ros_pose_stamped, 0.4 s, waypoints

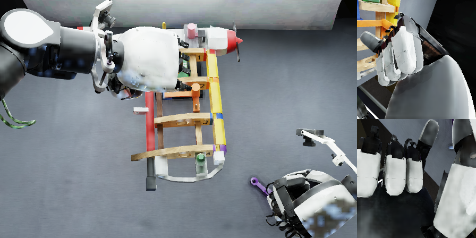R 360 -132 46, 19 20 -96, 72 -70 0, 22, tips 38 96 69, 40 50 74, 25 72 4, 40 72 -9, 54 69 -26. L 514 102 155, -24 -5 -97, 6 -100 4, 20, tips 31 -92 68, 31 -48 68, 17 -69 6, 31 -69 -8, 46 -70 -20. Camera 169 52 745, 44 0 -90, 0 -100 0
right_pose: {position: {x: 0.3603, y: -0.1324, z: 0.0461}, orientation: {x: -0.913, y: -0.385, z: -0.126, w: 0.054}}
right_gripper: {position: 0.0217}
right_thumb: {thumb_x: 0.0381, thumb_y: 0.0961, thumb_z: 0.0688}
right_index: {index_x: 0.0403, index_y: 0.0500, index_z: 0.0743}
right_middle: {middle_x: 0.0251, middle_y: 0.0724, middle_z: 0.0041}
right_ring: {ring_x: 0.0395, ring_y: 0.0723, ring_z: -0.0086}
right_little: {little_x: 0.0545, little_y: 0.0688, little_z: -0.0256}
left_pose: {position: {x: 0.5136, y: 0.1025, z: 0.1551}, orientation: {x: 0.992, y: 0.026, z: -0.122, w: 0.022}}
left_gripper: {position: 0.0201}
left_thumb: {thumb_x: 0.0307, thumb_y: -0.0919, thumb_z: 0.0681}
left_index: {index_x: 0.0309, index_y: -0.0476, index_z: 0.0680}
left_middle: {middle_x: 0.0174, middle_y: -0.0688, middle_z: 0.0059}
left_ring: {ring_x: 0.0315, ring_y: -0.0690, ring_z: -0.0076}
left_little: {little_x: 0.0459, little_y: -0.0697, little_z: -0.0204}

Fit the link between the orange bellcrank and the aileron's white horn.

right_pose: {position: {x: 0.3607, y: -0.1283, z: 0.0106}, orientation: {x: -0.913, y: -0.386, z: -0.124, w: 0.055}}
right_gripper: {position: 0.0279}
right_thumb: {thumb_x: 0.0382, thumb_y: 0.0956, thumb_z: 0.0687}
right_index: {index_x: 0.0402, index_y: 0.0508, index_z: 0.0740}
left_pose: {position: {x: 0.5135, y: 0.1026, z: 0.1549}, orientation: {x: 0.992, y: 0.026, z: -0.122, w: 0.022}}
left_gripper: {position: 0.0260}
left_thumb: {thumb_x: 0.0307, thumb_y: -0.0917, thumb_z: 0.0680}
left_index: {index_x: 0.0309, index_y: -0.0478, index_z: 0.0679}
